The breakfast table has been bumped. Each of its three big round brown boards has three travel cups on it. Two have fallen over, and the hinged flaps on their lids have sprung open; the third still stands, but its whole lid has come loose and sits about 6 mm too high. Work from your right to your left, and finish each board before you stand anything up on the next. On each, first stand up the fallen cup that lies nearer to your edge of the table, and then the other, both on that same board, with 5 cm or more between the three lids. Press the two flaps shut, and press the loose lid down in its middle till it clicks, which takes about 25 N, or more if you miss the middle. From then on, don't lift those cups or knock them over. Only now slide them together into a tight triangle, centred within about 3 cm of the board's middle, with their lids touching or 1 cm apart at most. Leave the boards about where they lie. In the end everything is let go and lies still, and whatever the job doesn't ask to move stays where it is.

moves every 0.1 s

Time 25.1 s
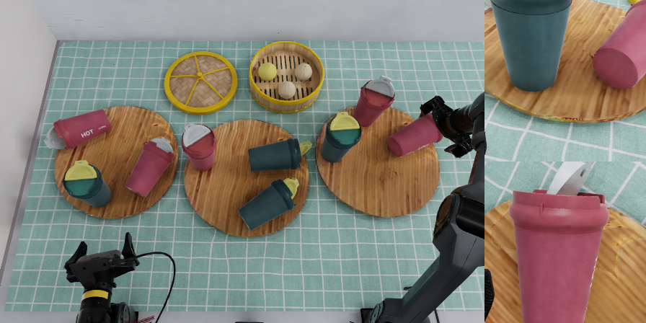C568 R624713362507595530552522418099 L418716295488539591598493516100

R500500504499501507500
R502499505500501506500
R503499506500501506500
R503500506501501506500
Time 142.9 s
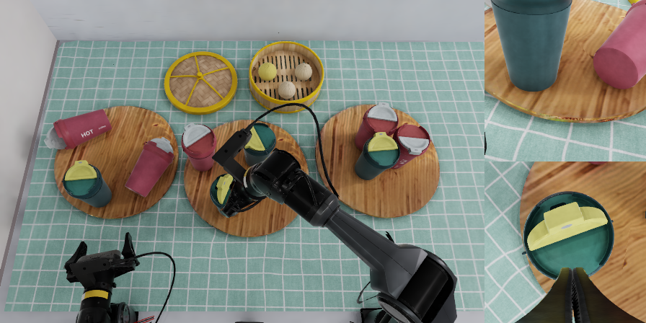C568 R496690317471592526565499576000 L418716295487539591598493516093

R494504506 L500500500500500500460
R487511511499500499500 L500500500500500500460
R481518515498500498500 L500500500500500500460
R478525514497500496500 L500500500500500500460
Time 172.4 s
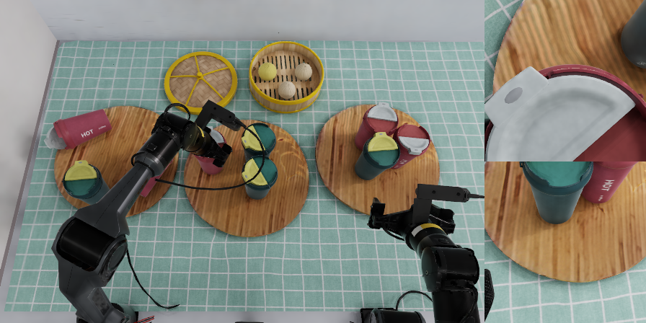C568 R582688307512574566599495487099 L479711351522593529582498442088

L516500490498524498490
L516500490498524498490
L516500490498524498490
L517500490498524498490
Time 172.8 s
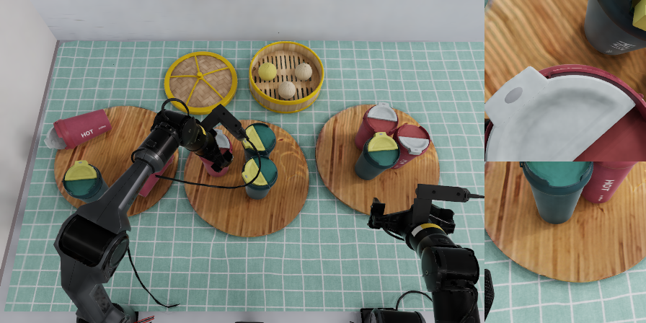C568 R582688307512574566599495487099 L483711349530593521563497423088

L517500490498524498490
L516500489498524498490
L516500489498524498490
L515499489498523498490
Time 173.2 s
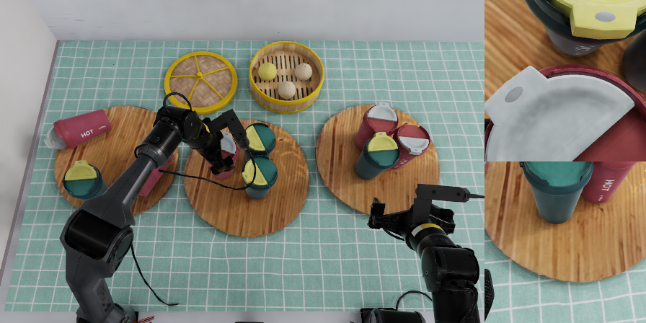C568 R582688307512574566599495487099 L487711347534593513541497409088

L512499491498517498490
L511499491498515499490
L512499491498515499490
L512499491498516498490
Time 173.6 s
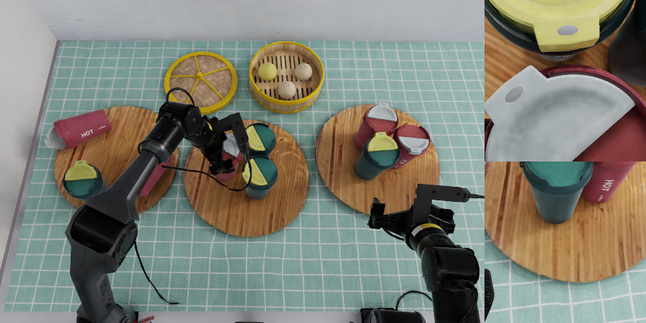C568 R582688307512574566599495487099 L489712346536593507526497404088

L513499491498515498490
L512499490498514498490
L510499491498510498490
L509499492497506498490
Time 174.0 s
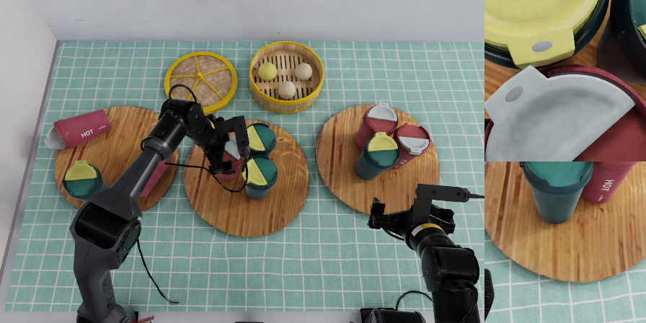C568 R582688307512574566599495487099 L491712346537593503515497401088

L508499493497504498490
L508499493498503498490
L507498493498502498490
L507498493498502498490
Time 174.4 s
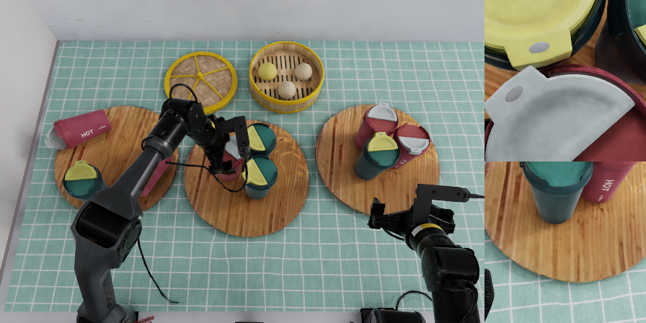C568 R582688307512574566599495487099 L491712346537593502514497401088

L507499494498502498490
L505499495
L502499497
hold
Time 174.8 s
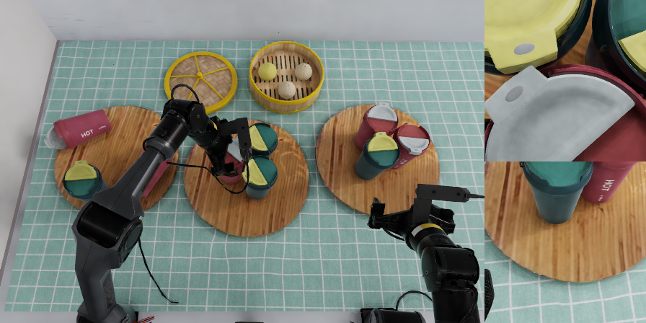C568 R582688307512574566599495487099 L493711344538592500512495401088

hold
hold
L500499500500500500514
L500499500500500500513
L500499500500500500509
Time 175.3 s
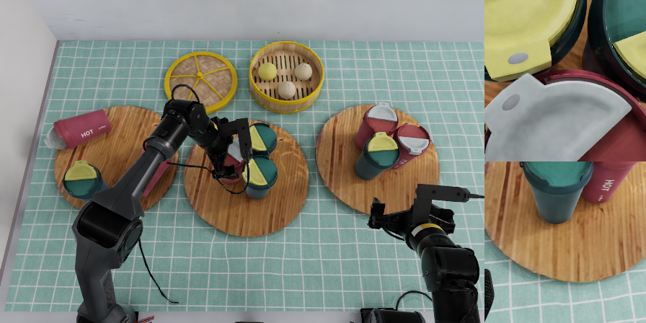C568 R582688307512574566599495487099 L493711343539592499512494401099

L498500502
L498500502
L498500502
L497496502
L496492502502499500500
L493481502505499498500
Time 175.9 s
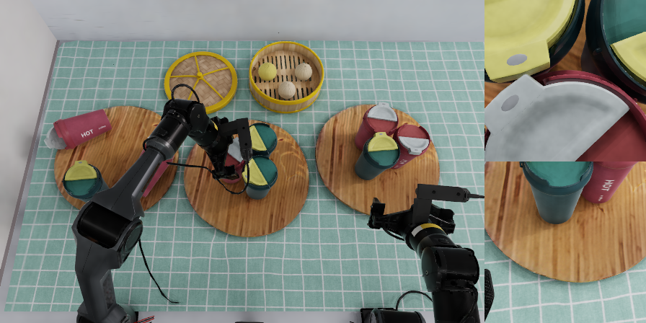C568 R582688307512574566599495487099 L493710343539592499512494401099

L491471502507500496500
L481465503508496497500
L472465504507493498500
L462478506502487502500
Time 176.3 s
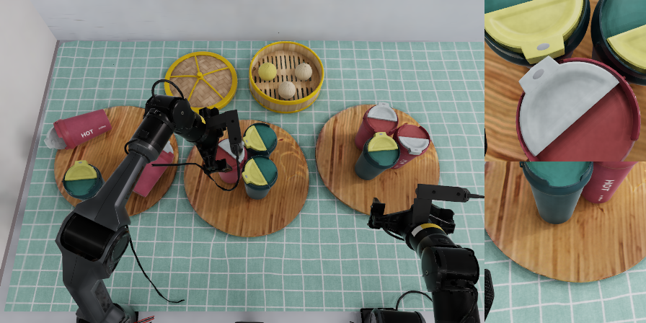C568 R582688307512574566599495487099 L488699345543590509515502401099

L456491508499482506500
L466500505497485506500
L465505504497484507500
L462507505496482508500
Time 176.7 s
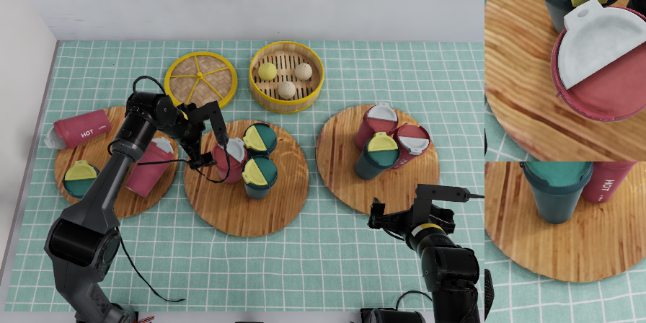C568 R582688307512574566599495487099 L478698347537592513529502404099

L458509505496479510500
L456510505496477510500
L457511504496477510500
L459511503496477510500
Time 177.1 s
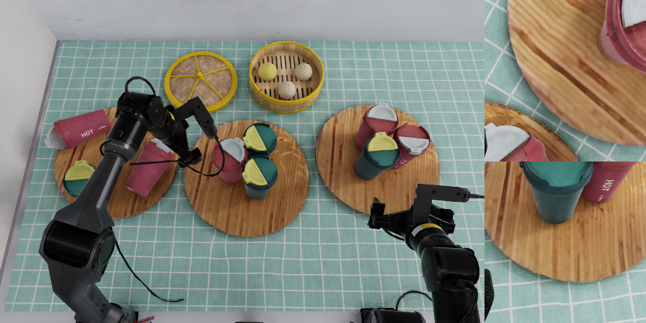C568 R582688307512574566599495487099 L466701349524596516550502413099

L460512503496477511500
L461513502496477511500
L463515501496477511500
L465518500496478510500
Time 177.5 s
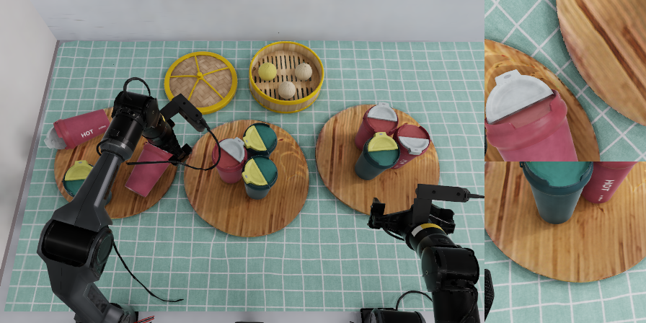C568 R582688307512574566599495487099 L454704350508598517571507430099

L474515499497484508500
L477515499497486507500
L479514499497487507500
L480515499497487507500
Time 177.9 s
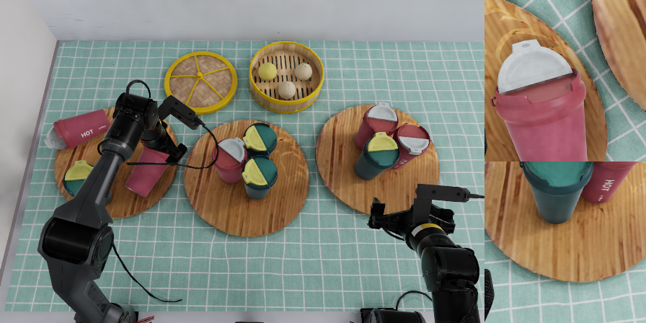C568 R582688307512574566599495487099 L448708350499599515580510441099

L482513499498489506500
L484512499498491506500
L486511499498492505500
L487510499498493505500
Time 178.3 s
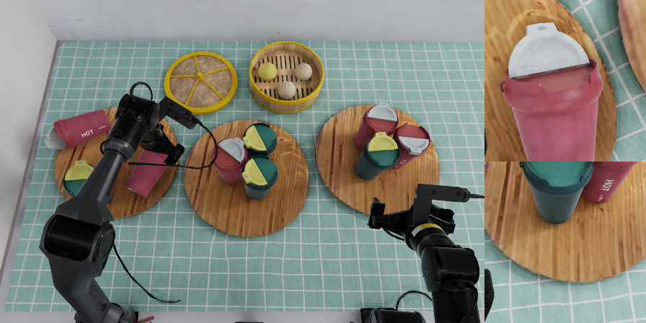C568 R582688307512574566599495487099 L445711350493599513585513448099

L487511499499493505500
L487510498499493505500
L489509499499494504500
L491507499499496503500
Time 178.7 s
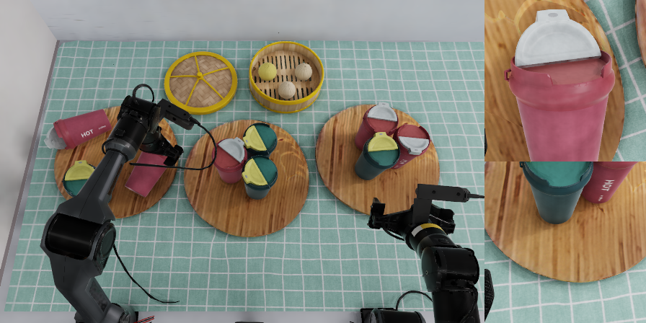C568 R582688307512574566599495487099 L443713349489599511587515453099

L493505500499498502500
L494504500
L494504500
L494504500
L495503500
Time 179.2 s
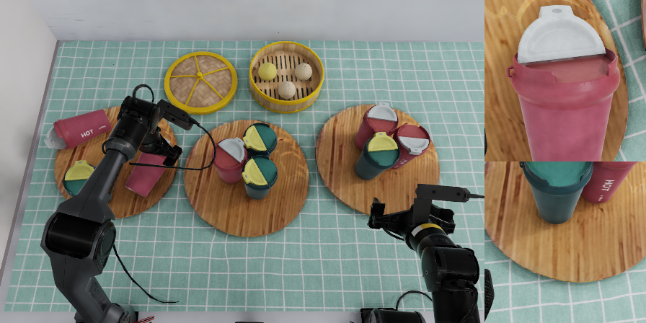C568 R582688307512574566599495487099 L442713349488599510588515454099

L497502500
hold
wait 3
L499504500499500500500
L498509500498500501500
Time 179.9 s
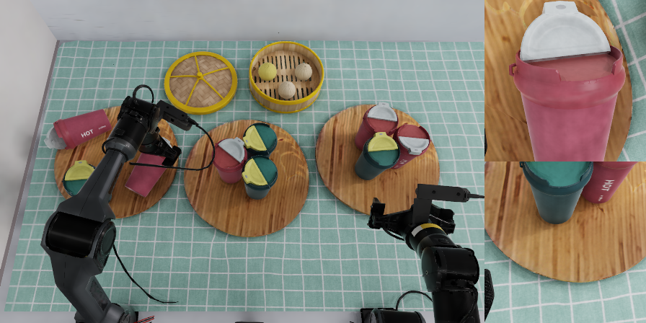C568 R582688307512574566599495487099 L441714349487599509588516455099

L496519499496500501500
L494526499494500501500
L496520500496500501500
L497519500496501501500
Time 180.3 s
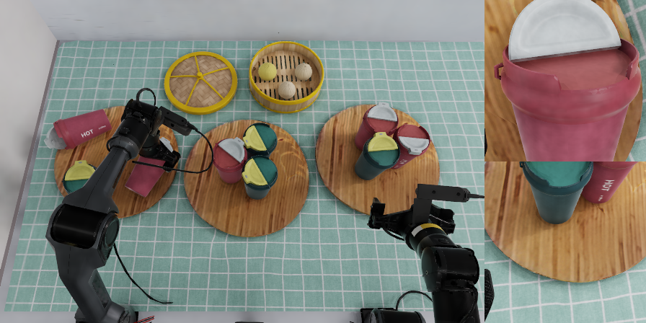C568 R582688307512574566599495487099 L439722348485599503588514455099

L498517501496501500500
L497518501496501500500
L497516501497501500500
L499512501
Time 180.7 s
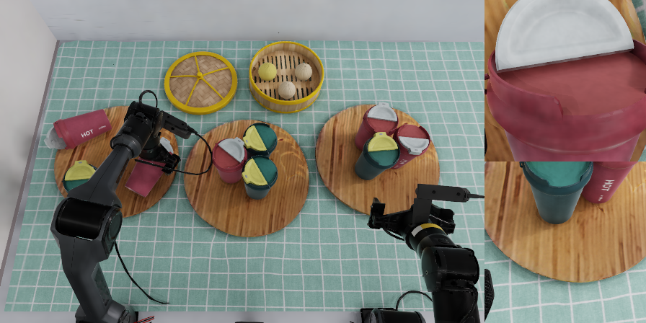C568 R582688307512574566599495487099 L438727348484599498588513455099

L500510501498501500500
L500509501
L500509501498501499500
L500508502
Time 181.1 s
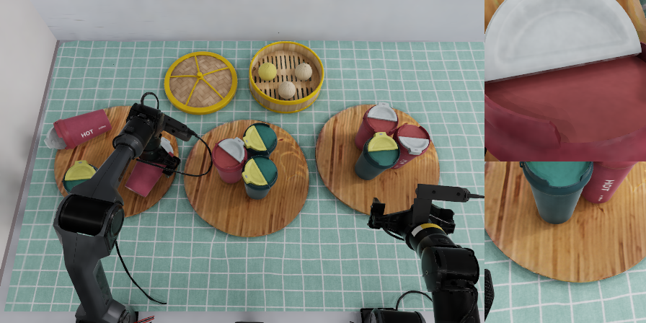C568 R582688307512574566599495487099 L437731347484599495588512454099

L500507501499501499500
L501504502
L502502501
L502501501
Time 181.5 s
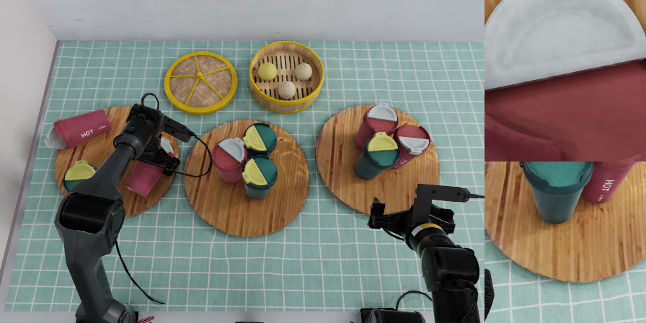C568 R582688307512574566599495487099 L437732347484599495588512454099

L502500501
L502500501
L502500501
hold
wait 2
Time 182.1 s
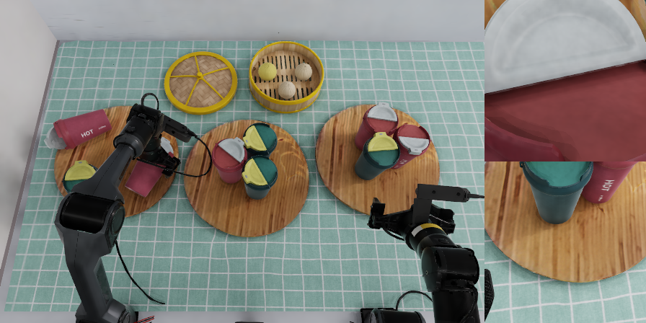C568 R582688307512574566599495487099 L437732348484599495588512453099

hold
hold
L501500500500500500467
L500500500500500500467
L500500500500500500481
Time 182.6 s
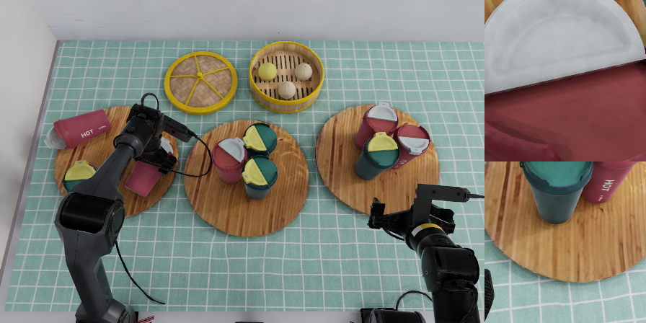C568 R582688307512574566599495487099 L437732348484599495588512453077

L500500500500500500490
L500500500500500500490
L500500500500500500490
L500496500
L500492500
L503483505503501498490
L506473511508501496490
L513468515513500492490
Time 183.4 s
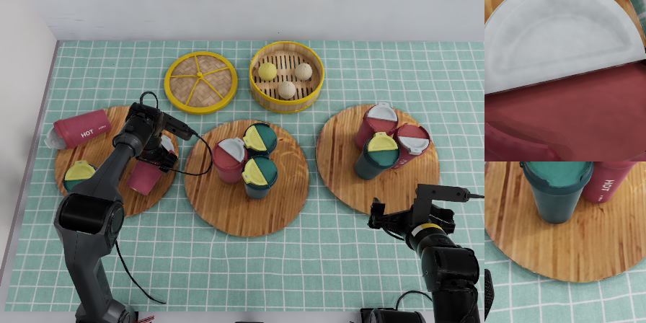C568 R582688307512574566599495487099 L439730349487599498588511453077

L519466518518500489490
L523469520521500486490
L526473519522500485490
L527476517521499485490
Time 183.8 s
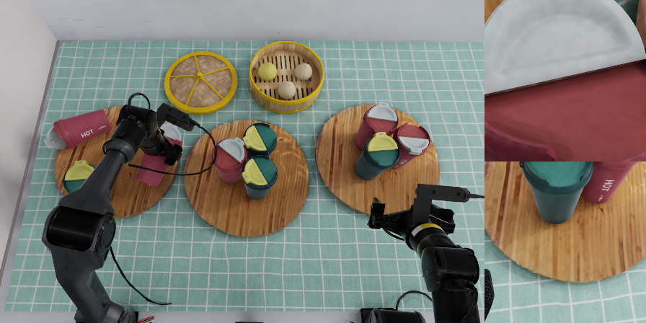C568 R582688307512574566599495487099 L446723353501599516589506455077

L527477518521499485490
L526476519522498485490
L527474519522498484490
L526472519523497484490
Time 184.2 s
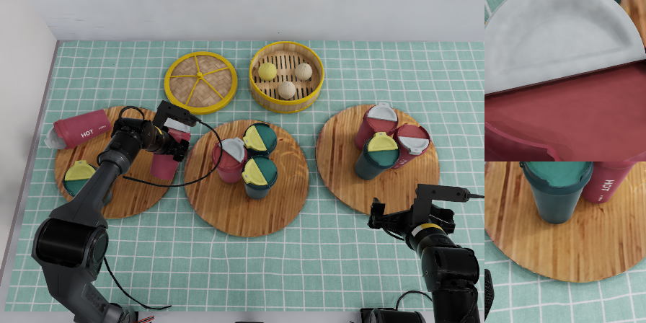C568 R582688307512574566599495487099 L453719357517592535591499459077

L525470519523497485490
L522469520524495486490
L519467520524494486490
L513467520524492487490
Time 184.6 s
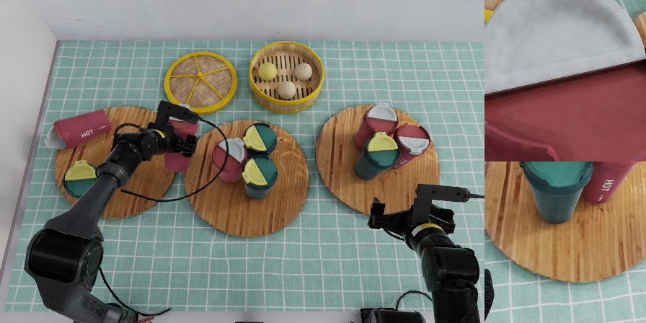C568 R582688307512574566599495487099 L460715362527579554593493463077

L509466521524490488490
L503466520524488489490
L498466520524487490490
L491467518523485491490
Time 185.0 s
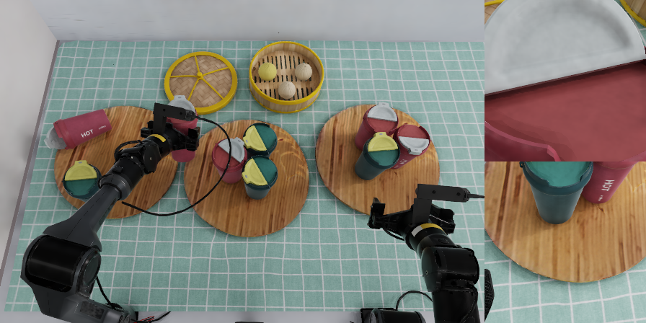C568 R582688307512574566599495487099 L460710367527564572596490473077

L486468517523484493490
L480471515522482495490
L476473514521480497490
L471476511519479498490
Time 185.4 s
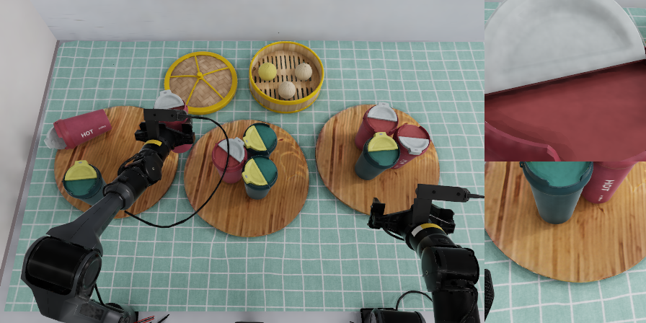C568 R582688307512574566599495487099 L455707370514548587599489490077

L467480509518478500490
L464487506515478502490
L463491503514477503490
L462495500512477505490
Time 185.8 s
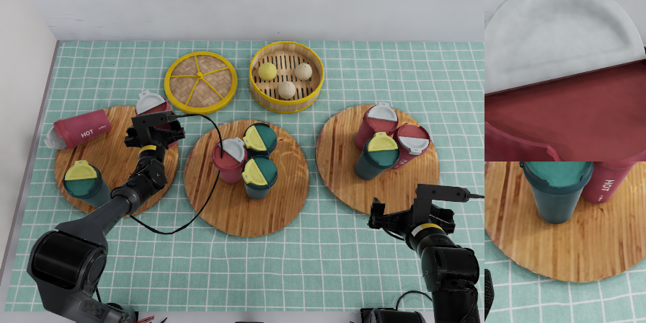C568 R582688307512574566599495487099 L445706372494537593599490510077

L462496497511477506490
L463498495509477507490
L465500493508478508490
L476496495507484506490
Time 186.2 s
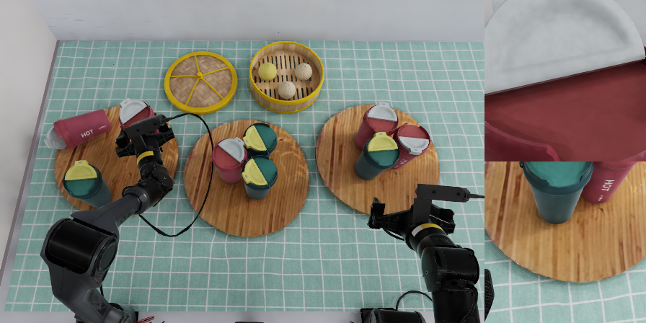C568 R582688307512574566599495487099 L431710370466529589593496537077

L480497495506487506490
L483497495505488506490
L484497495505488506490
L487495496505490506490
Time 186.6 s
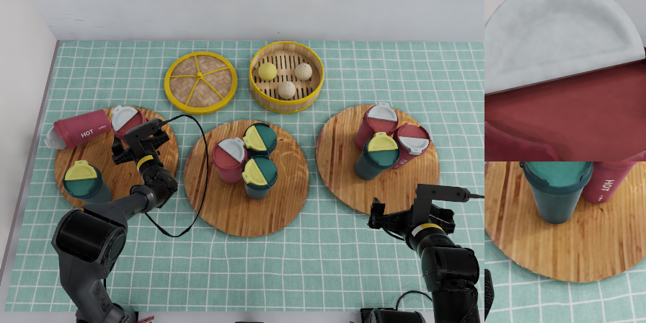C568 R582688307512574566599495487099 L425714367453526584587501549077

L490493497505492505490
L493492499505494504490
L494491500505494504490
L495491500505494504490
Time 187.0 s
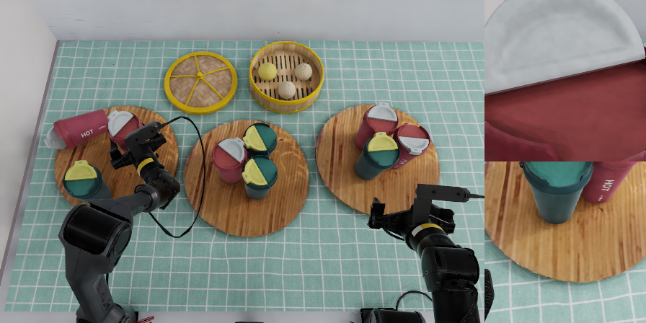C568 R582688307512574566599495487099 L422716365445524580583504555077

L495491500505495504490
L495491501505495504490
L498489502505497503490
L500488503505498502490
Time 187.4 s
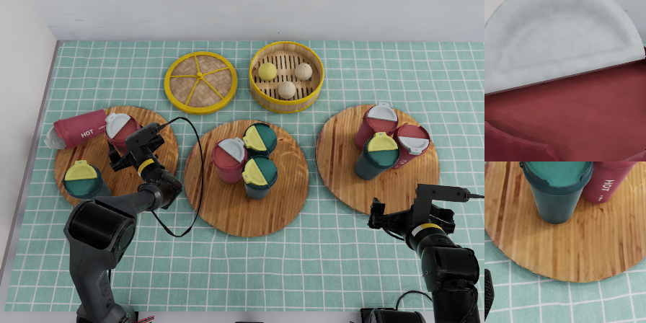C568 R582688307512574566599495487099 L420717365441521578581507559077

L501488503504499501490
L502488504504499501490
L502488504504500501490
L502488504504500501490
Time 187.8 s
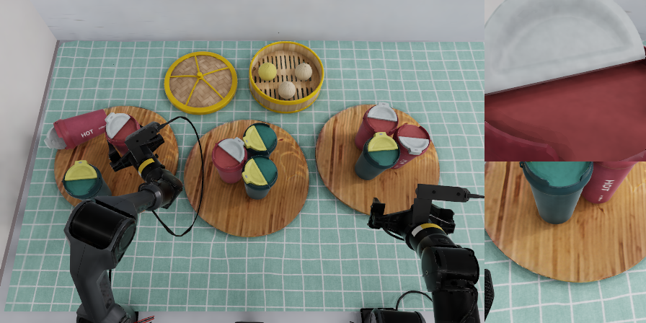C568 R582688307512574566599495487099 L420716365440521578580506560077

L502490503504500501490
L502491503503500501490
L501494502
L501497501
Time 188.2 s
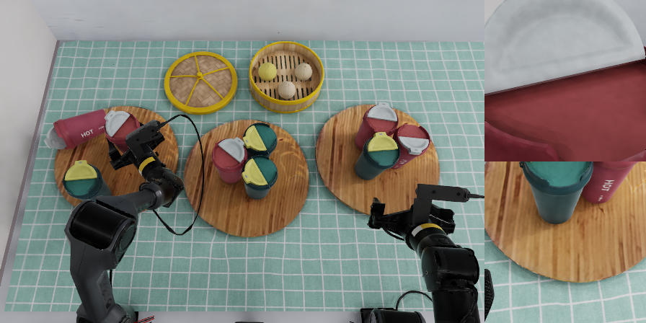C568 R582688307512574566599495487099 L420714365440519578580505560077

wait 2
L500500501
L500502501
L501505502
L500508502500501499490
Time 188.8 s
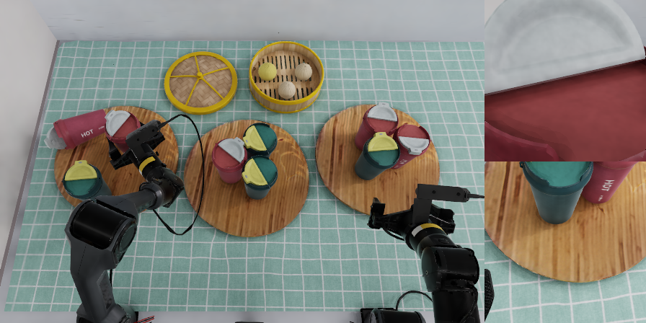C568 R582688307512574566599495487099 L421714366440518578580505560077

L500510502
L500511501
L499512501
L498510500
